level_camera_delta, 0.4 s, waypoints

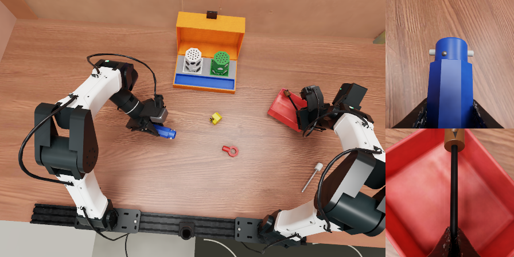R 375 753 303, -14 88 45, 96 0 28, 5. L -106 721 236, 60 69 -40, -31 -26 -91, 32. Camera 814, 1 95 32, 100 -1 0

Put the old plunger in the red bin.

R499502499499499500495 L500500500500500500468
